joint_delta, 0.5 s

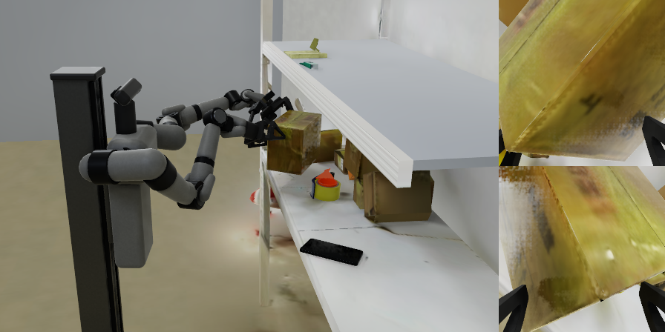R joints -7 -43 -69 -94 -37 83 -3, 468 313 199, 79 44 -43, 61 -65 46, 90. L joints 9 83 38 -82 45 -18 -77, 518 501 205, 67 -58 -46, -73 -41 -54, 90. Torso joints 419. Base. Camera 427 -1640 814, -2 94 -34, 100 2 0

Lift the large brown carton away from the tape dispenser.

R470533512458505500460499 L526495533460497529504499 B500500501
